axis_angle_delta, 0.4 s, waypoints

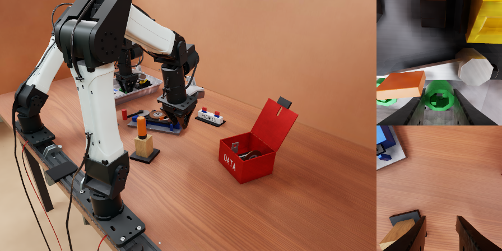R 308 -153 114, 20 6 -98, 12 -99 -4, 34. L 444 355 21, 0 0 -100, 1 -100 0, 26. Camera -183 -695 521, 60 62 -50, 72 -70 0

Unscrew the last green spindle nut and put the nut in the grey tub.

right position: 0.0 0.0 0.0; rotation: -0.74 -0.60 -0.31 0.1; gripper: 3.4
left position: -0.1 0.0 -0.2; rotation: -0.33 0.42 -0.85 0.6; gripper: 0.0
